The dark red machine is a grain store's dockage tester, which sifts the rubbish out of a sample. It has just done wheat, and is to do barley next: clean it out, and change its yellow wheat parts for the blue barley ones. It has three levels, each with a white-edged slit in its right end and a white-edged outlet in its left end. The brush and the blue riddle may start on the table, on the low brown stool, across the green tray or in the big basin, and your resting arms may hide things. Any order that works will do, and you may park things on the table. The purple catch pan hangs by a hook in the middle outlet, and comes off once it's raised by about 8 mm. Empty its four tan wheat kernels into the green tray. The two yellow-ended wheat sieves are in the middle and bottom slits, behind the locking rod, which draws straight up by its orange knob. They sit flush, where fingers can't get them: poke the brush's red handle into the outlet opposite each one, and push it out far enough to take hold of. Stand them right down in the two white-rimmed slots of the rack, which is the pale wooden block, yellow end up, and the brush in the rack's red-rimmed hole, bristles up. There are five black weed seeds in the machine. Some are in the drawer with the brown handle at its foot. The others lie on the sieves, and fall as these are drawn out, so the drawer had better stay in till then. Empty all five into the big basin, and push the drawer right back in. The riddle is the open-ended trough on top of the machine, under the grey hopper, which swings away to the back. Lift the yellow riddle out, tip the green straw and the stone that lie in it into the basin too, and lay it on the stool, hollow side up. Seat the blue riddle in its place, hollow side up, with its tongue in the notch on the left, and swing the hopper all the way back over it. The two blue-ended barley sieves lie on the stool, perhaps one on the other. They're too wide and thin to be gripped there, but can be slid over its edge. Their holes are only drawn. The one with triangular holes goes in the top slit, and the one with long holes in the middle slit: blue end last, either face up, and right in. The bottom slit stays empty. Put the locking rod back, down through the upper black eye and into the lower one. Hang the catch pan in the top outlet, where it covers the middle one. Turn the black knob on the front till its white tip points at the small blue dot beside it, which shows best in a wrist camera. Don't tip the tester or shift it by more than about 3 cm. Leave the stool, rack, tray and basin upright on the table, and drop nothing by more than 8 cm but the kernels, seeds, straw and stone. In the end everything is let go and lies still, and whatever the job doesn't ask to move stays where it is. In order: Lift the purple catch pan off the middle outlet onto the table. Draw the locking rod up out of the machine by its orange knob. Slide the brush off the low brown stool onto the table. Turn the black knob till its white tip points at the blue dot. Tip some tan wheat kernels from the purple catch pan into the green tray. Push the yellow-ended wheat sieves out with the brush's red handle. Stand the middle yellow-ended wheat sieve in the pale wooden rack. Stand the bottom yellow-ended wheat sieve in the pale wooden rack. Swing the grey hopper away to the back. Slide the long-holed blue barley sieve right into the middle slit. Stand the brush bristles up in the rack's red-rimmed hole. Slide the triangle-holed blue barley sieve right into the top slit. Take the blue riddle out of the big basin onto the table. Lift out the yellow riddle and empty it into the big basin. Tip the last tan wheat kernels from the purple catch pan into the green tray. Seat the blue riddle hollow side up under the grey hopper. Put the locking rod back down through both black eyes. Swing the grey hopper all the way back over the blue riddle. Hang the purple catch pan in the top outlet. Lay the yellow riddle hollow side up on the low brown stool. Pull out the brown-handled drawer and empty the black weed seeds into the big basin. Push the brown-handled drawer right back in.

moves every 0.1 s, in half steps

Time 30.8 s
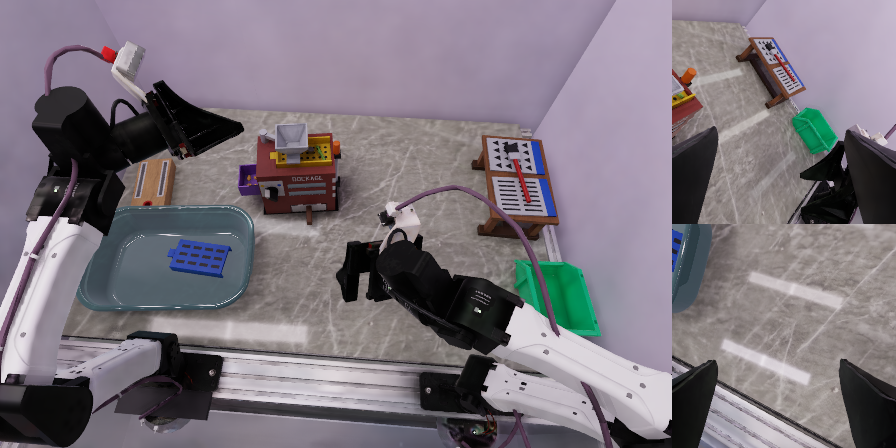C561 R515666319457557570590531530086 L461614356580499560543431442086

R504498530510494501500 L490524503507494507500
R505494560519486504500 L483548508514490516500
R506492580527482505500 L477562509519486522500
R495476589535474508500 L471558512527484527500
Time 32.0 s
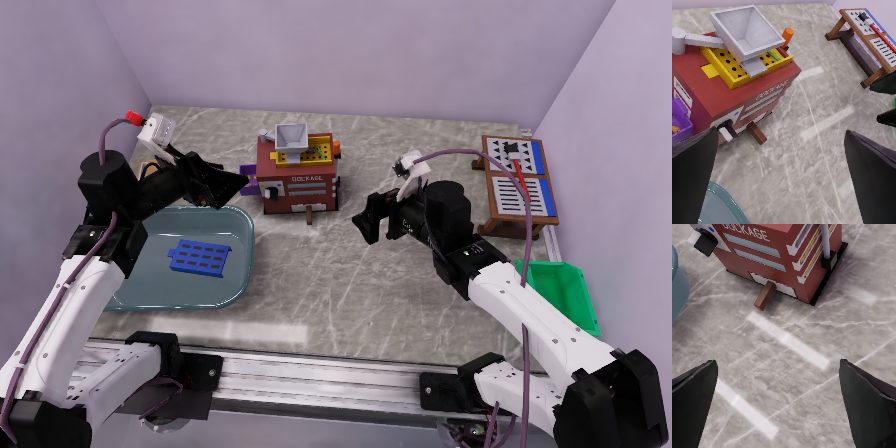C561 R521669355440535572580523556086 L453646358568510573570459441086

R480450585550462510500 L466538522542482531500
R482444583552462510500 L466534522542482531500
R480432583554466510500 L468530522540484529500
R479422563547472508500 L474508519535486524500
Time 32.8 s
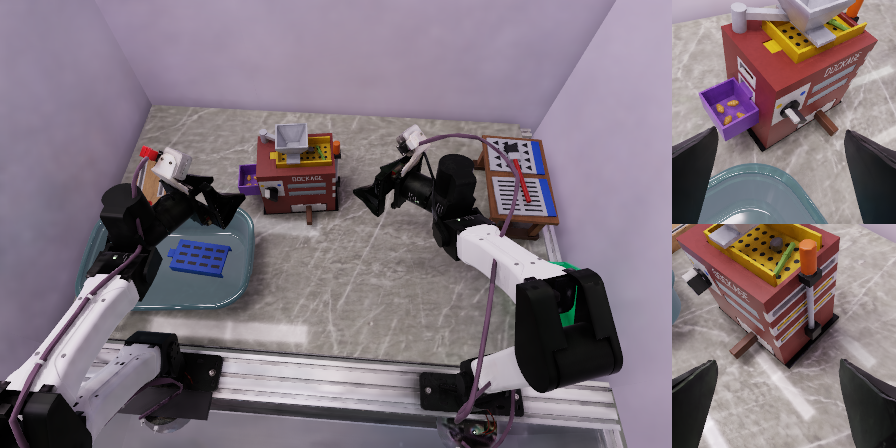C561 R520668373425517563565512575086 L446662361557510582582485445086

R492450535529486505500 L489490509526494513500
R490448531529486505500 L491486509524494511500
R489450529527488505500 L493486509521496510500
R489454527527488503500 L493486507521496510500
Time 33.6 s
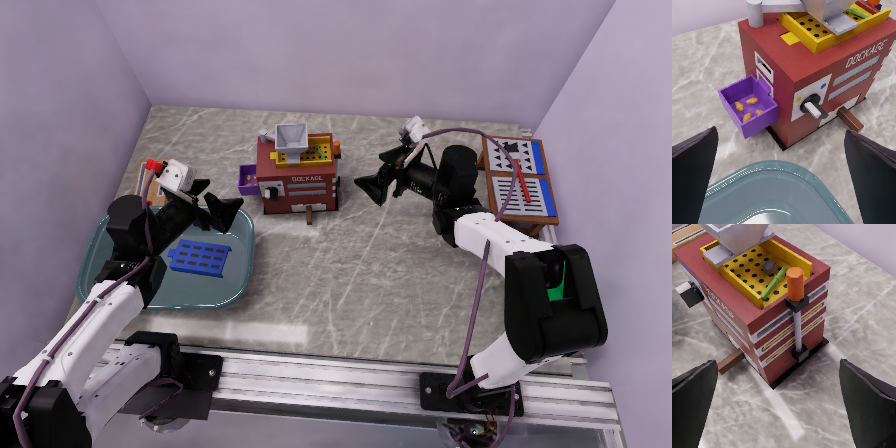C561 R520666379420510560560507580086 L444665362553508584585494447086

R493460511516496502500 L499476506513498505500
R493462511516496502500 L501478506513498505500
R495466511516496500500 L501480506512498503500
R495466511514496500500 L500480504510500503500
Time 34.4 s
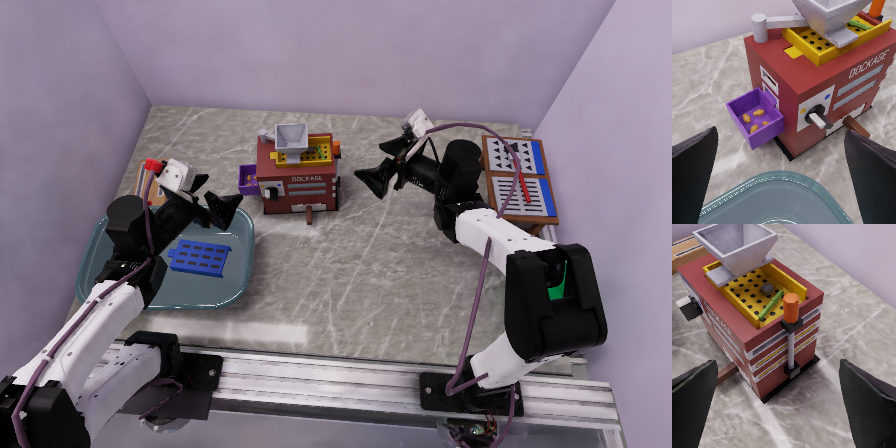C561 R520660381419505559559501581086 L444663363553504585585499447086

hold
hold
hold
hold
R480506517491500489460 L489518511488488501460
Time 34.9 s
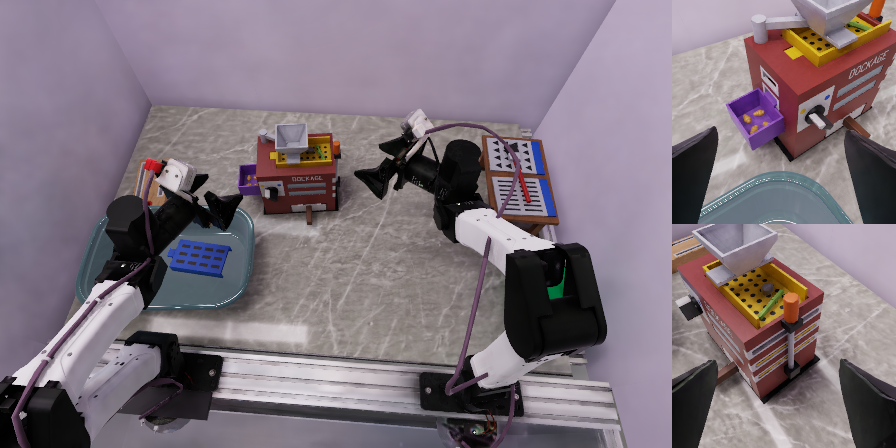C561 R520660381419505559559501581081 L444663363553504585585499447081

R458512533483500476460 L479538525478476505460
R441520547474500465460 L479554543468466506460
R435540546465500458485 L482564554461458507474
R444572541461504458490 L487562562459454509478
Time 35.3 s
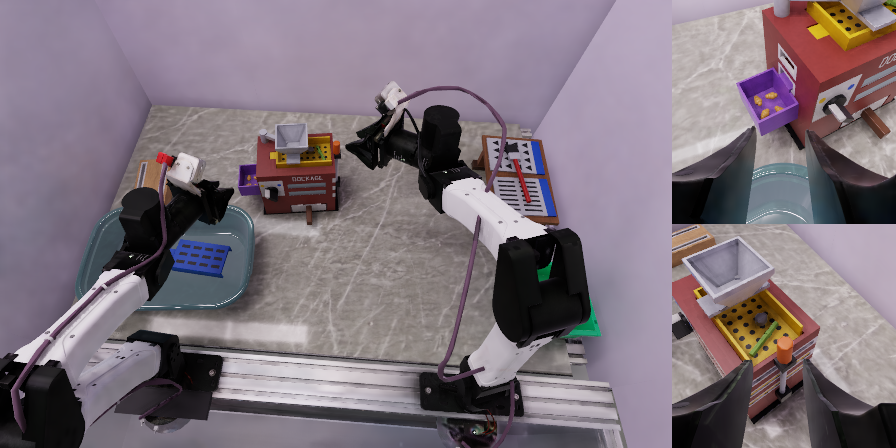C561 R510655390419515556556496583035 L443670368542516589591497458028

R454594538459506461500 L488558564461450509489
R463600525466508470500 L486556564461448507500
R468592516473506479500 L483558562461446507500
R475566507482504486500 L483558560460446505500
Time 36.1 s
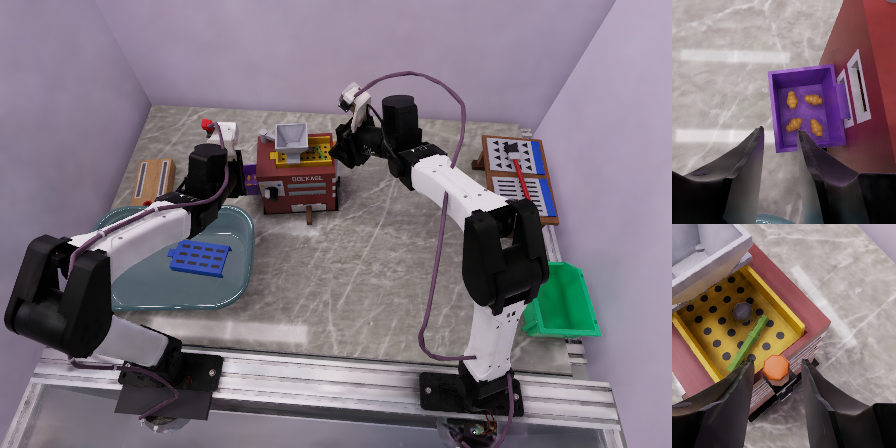C561 R502670397424536554558500581034 L443686386504549587600498496022

R494502497 L483544528484474502500
R493504495 L487532524490482501500
R493504495 L488524522496486498500
R493504495 L491518523498490498500
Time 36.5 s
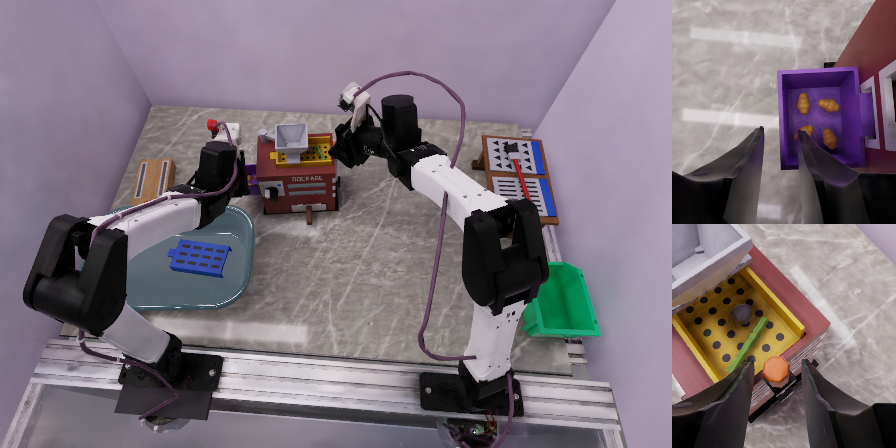C561 R501670397424536554558500581034 L442692389499554584600499502022

R495504495 L495510523500492498500
R498504496 L495506525502492498500
L495508523502492498500
L493510525502492498500
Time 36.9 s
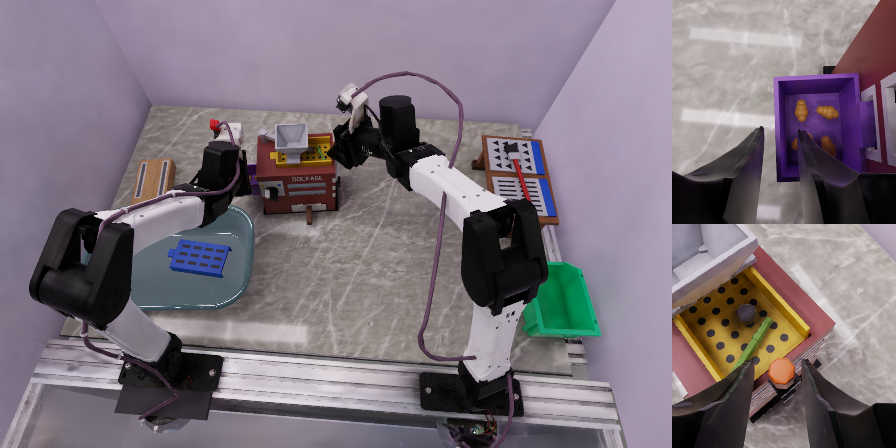C561 R501670397424536554558500581034 L442694390498553585600499502022

L491512525500492498500
L490510521500492498500
L490508517500492498500
L489504511500494498500
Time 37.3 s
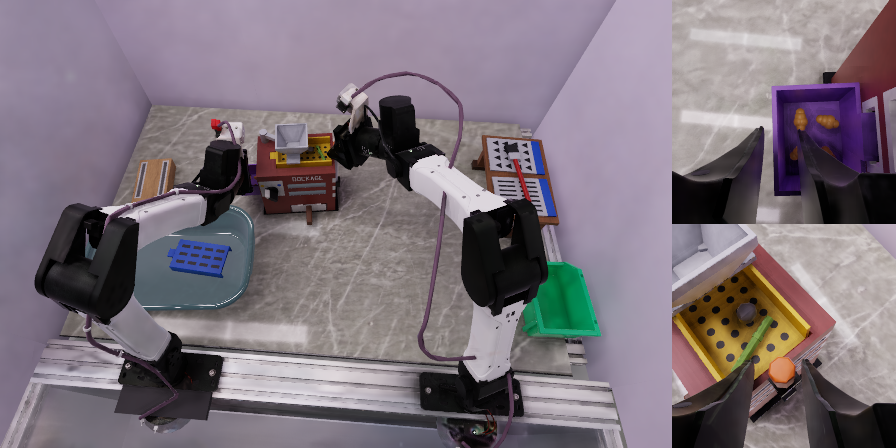C561 R501671397424537554558501581034 L443695392498553585600499503022

L489504511500494498500
L489504511500494498500
L491504511500494498500
L493502509500494498500
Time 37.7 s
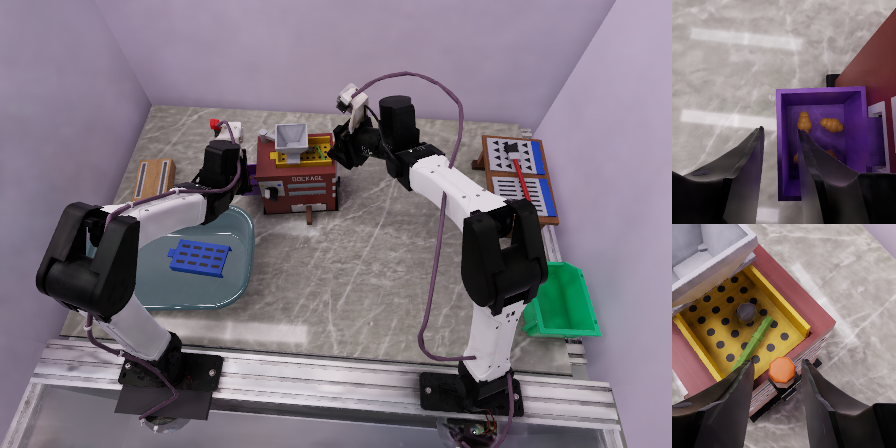C561 R501671397424537554558501581034 L442695393497553585600499504022

L497500506
L498498502
L496498502
hold
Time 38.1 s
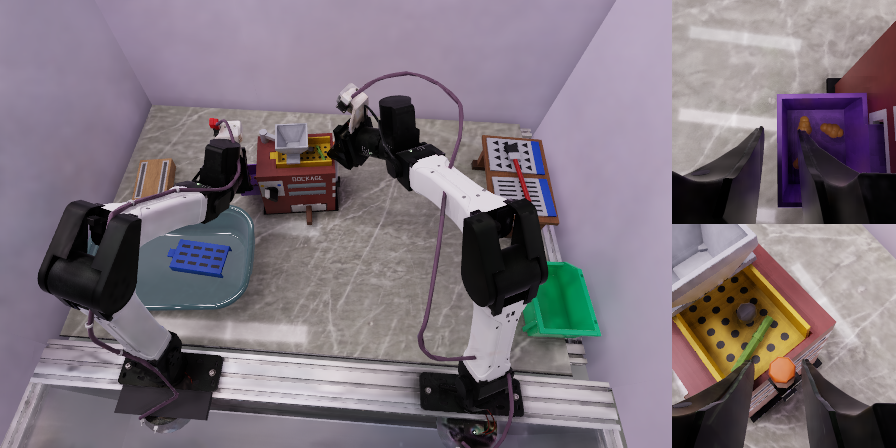C561 R501671397424537554558501581034 L442695393497553585600498505022

hold
hold
hold
hold
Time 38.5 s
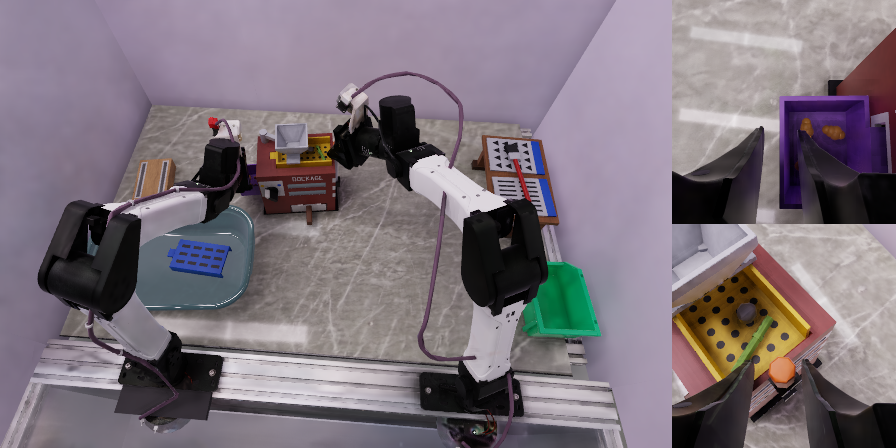C561 R501671397424537554558501581034 L441695394496553585600498506022

R500498500500500500465 L500502498498500500478
R500498500500500500465 L500502498498500500478
R500498500500500500478 L500502498498500500487
R495498495500498500485 L498504496
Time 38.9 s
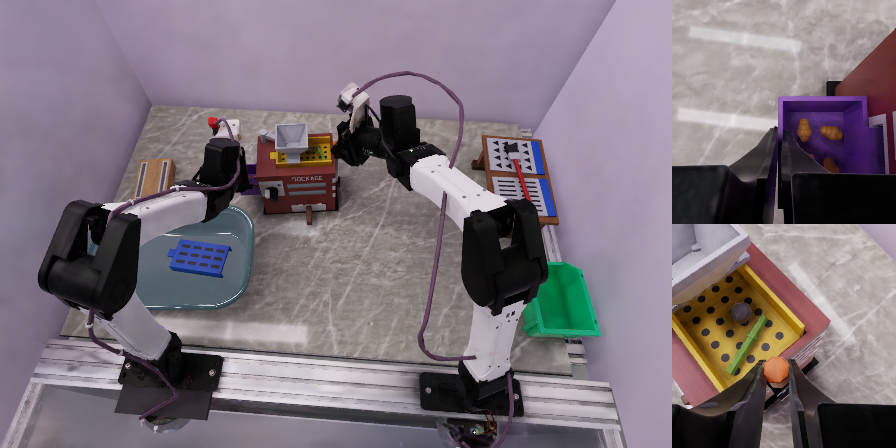C561 R501671397425537555560500580016 L442695394496553585600497506003

R495498495500498500484 L500502496
R496498497500498500484 L500502496
R498498496 L500502496
R498498496 L498502496
R498498496 L498502496
R498498496 L500502496
R498468496 L498492502
R498438496 L497482506
R498434496 L497480508
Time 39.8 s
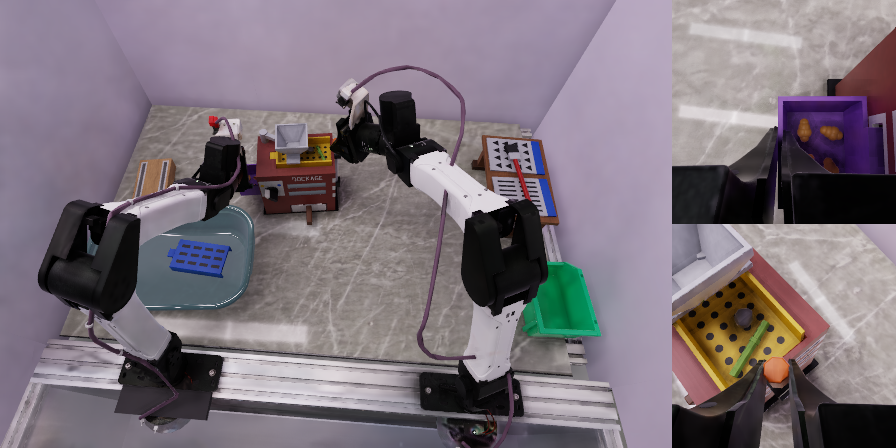C561 R501667398425538555559501581016 L442694394496554584600498506003

R499420494 L501478506
R499410494 L502476504
R499392494 L504472502506502499498
R501408492 L504472502506502499498
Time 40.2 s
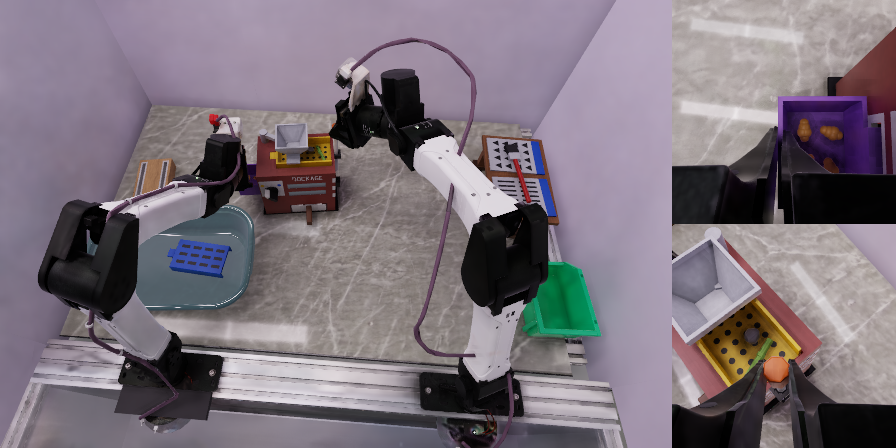C561 R501655398425538554559501581016 L442694393496556583600498506003

R503412492 L504474502506502499498
R505418489 L504474502506502499498
R505404491 L504474503508502499498
R505430493 L504474503508502499498
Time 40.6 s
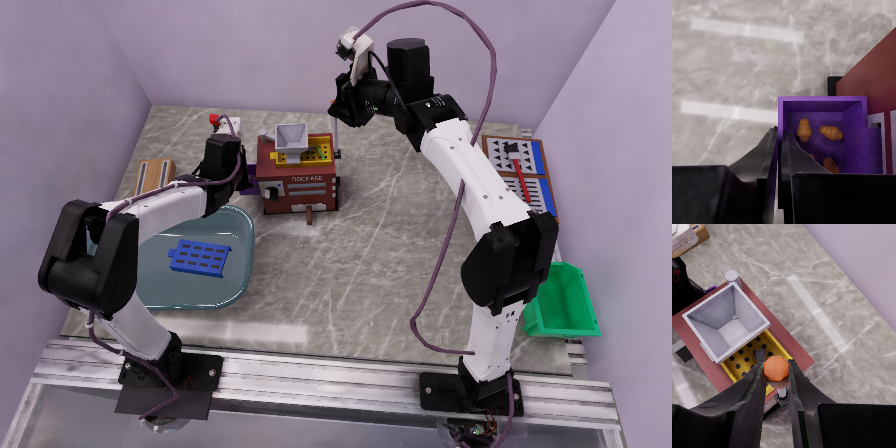C561 R500637397424533555558497581016 L442694393496556583600499506003

R527480475483506494490 L504474503508502499498
R549534456468512486490 L504474503508502499498
R567552440459516481490 L502474504506502499498
R564532450470516483490 L502478504506502499498
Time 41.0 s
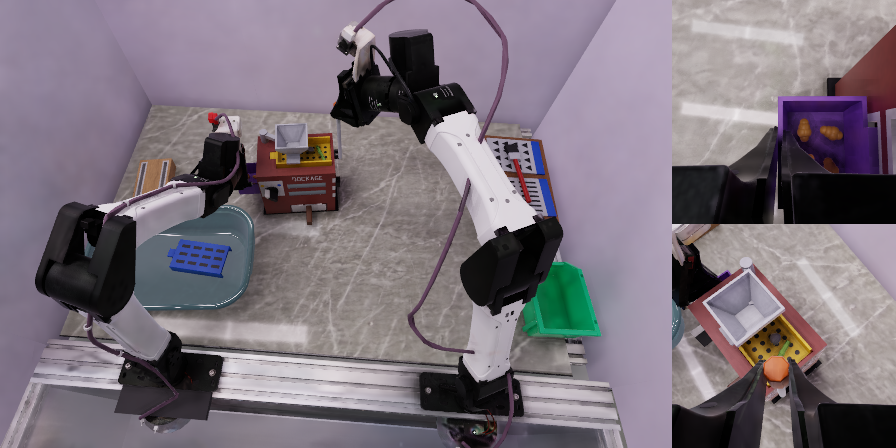C561 R502639391425543551558504581016 L441692393496555583600499506003

R574514445474520485490 L504486503
R579508438478522485490 L505492505
R588516431474524481490 L505492505
R594528428469526480490 L505492505
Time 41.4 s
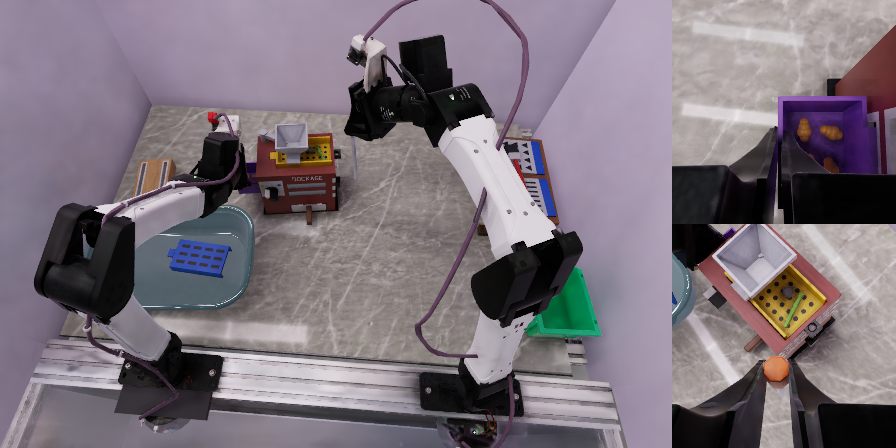C561 R510640382431553549563510577016 L441692393496555584600499506003

R592538428467526478490 L504492503
R585546437467526478490 L504492503
R583558440463526476490 L504492503
R584562442463526474490 L504492503
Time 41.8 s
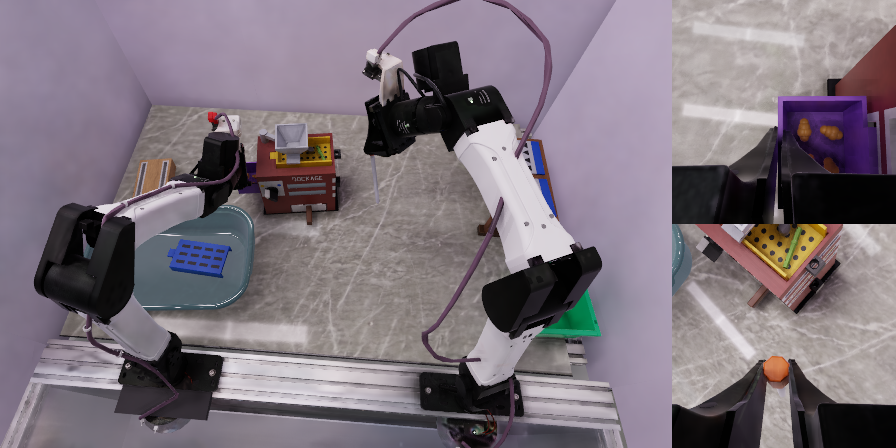C561 R519644373440566545570515570016 L441692393496555584600499505003

R576556449467524478490 L502492504
R576560445465524476490 L502494504
R578560444465526474490 L502492504
R571554451469524478490 L502494504
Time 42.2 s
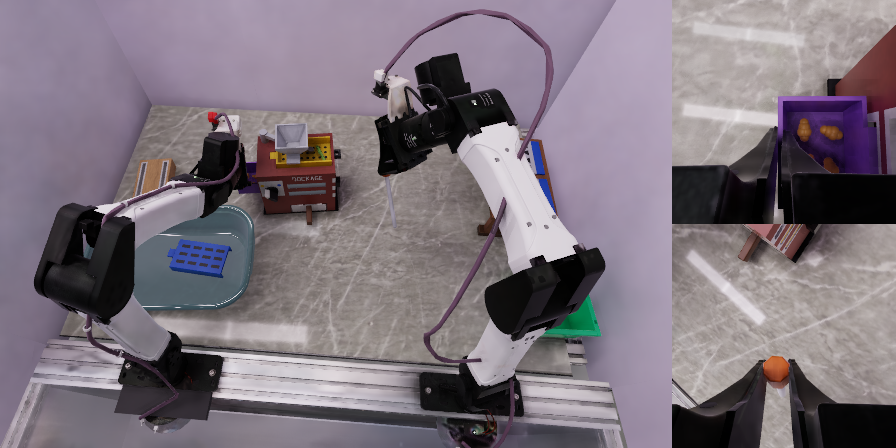C561 R526653366450578538577519561016 L441692393496555584600499505003

R574558447467524476490 L502494504
R576562443467524474490 L502494504
R570552447471522477490 L504494503
R576556445469524476490 L504494503
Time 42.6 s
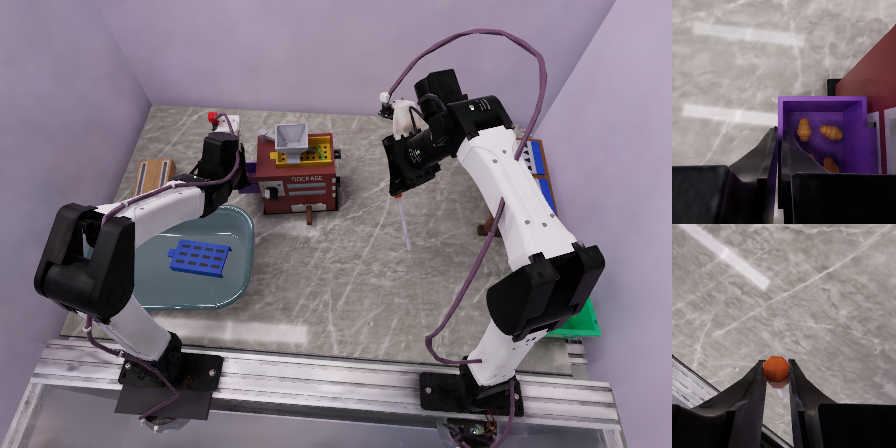C561 R532661359460587528582521553016 L441692393496555584600499505003

R578556442467524474490 L502494504
R572550447469522476490 L502494504
R573554441467522474490 L502494504
R575558439465524474490 L504494503
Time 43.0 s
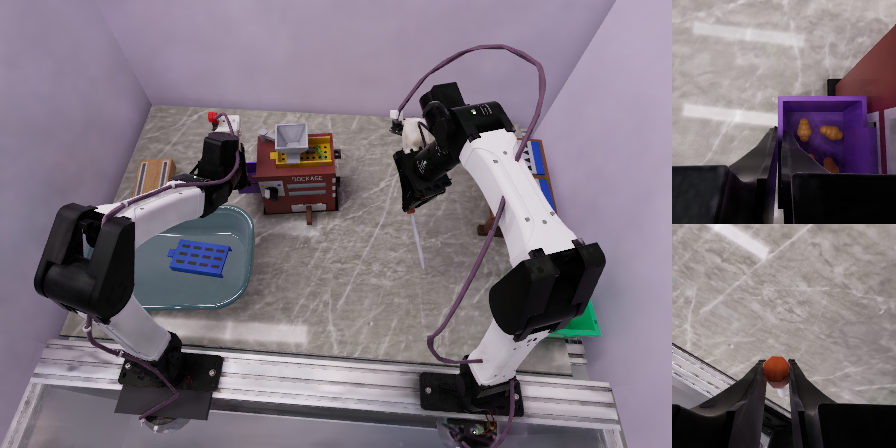C561 R540668354469593518588520543016 L441692393496555584600499505003

R570556443467522476490 L502494504
R571558439465522474490 L502494504
R573560441462522472490 L500494504
R568558445465520474490 L502494504
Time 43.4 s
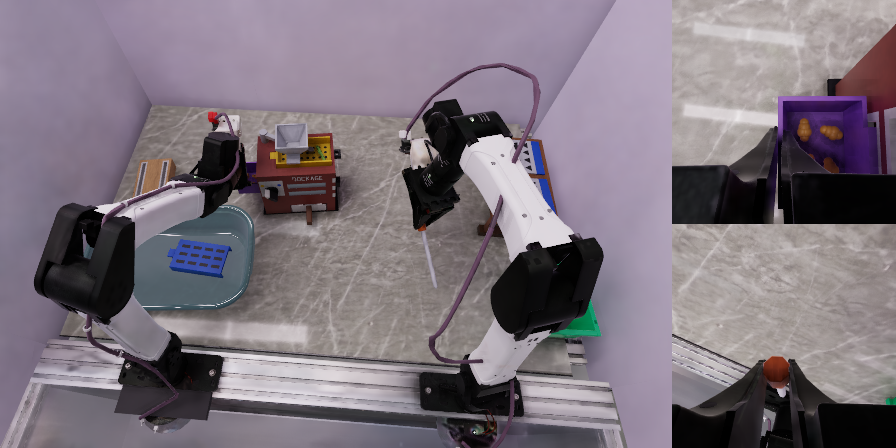C561 R546675347478597507592518533016 L441692393496555584600499505003

R570568445460520473490 L500494504
R572578449458520473490 L502494504
R567578452458520473490 L500494504
R567588456456520473490 L502494504
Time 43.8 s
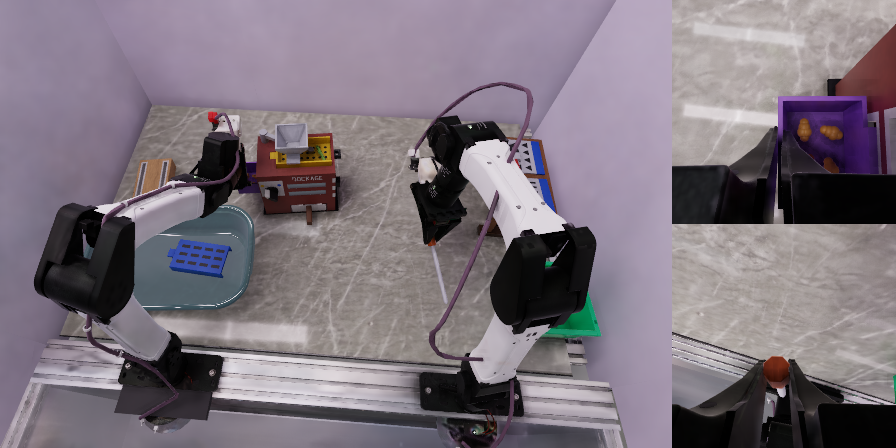C561 R553683343486599494596515524016 L441692393496555584600499505003

R566588464456520473490 L500494504
R564584466458518473490 L500494504
R563592470458518473490 L500496504
R561590472460516473490 L502496502
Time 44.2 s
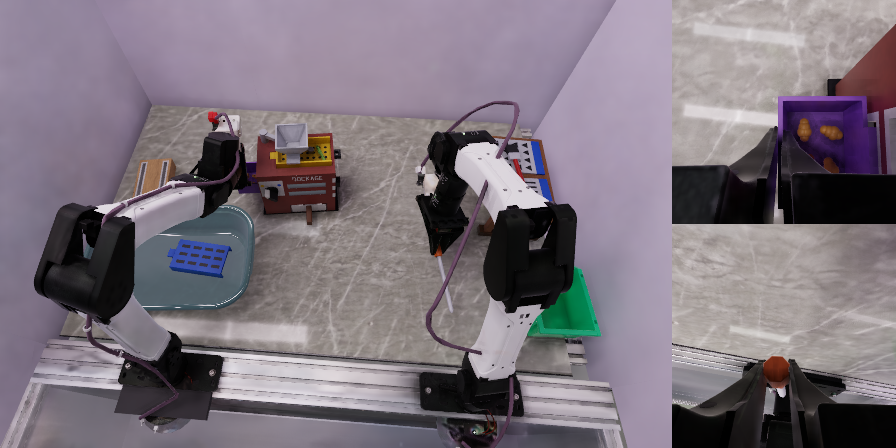C561 R559695342493598480598510514016 L441692393496555584600499505003

R560586477463516474490 L502496502
R549566476469512478490 L502496502
R541556475476508481490 L500496502
R535544476482506484490 L500496502
